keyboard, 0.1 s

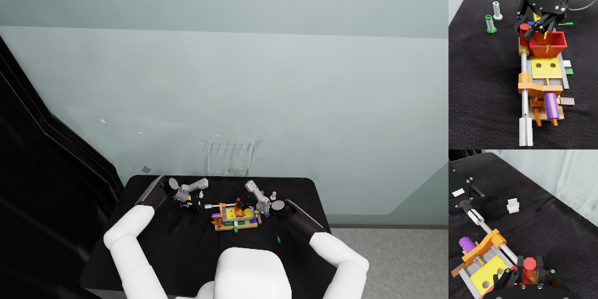R 106 1042 642, -68 50 53, 62 1 79, 16. L -88 1083 624, 61 79 6, 11 -1 -99, 0. Camera 1197, 2 71 70, 100 -3 0

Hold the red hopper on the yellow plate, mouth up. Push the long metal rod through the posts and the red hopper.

R> d3 x16 L> d3
